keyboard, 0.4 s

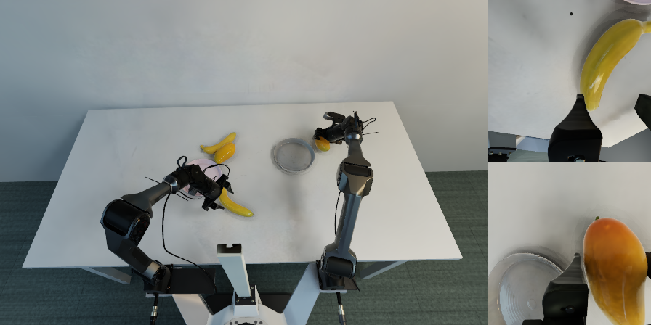R 335 959 742, -24 88 41, 96 29 -6, 74. L -96 919 427, 45 89 1, 54 -28 79, 62. Camera 995, -2 84 54, 100 3 0

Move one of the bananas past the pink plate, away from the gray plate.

R> d11 r45 s10 i3 e2 l1 L> d12 f34 s3 k5 e1 j2
